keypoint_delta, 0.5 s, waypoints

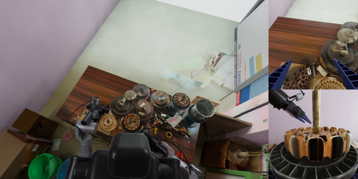R 4 1119 240, -76 -13 63, 64 0 77, 102. L -240 1057 389, 14 59 80, 98 1 -18, 103. Camera 1267, 2 90 44, 100 -2 0

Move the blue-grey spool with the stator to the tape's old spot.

R493491504497498502507498506
